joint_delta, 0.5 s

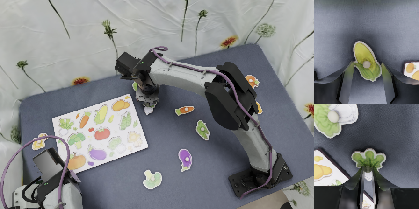R joints 37 131 105 -57 13 64, 368 16 27, 24 -11 -96, -47 -88 -1, 13. L joints 21 60 24 -40 -29 -64, 132 361 25, 1 53 -85, 100 -2 0, 49. Camera -13 106 822, 41 -13 -90, -31 -95 0

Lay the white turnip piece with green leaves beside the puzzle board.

R499521526494512510487 L501493494496501494499
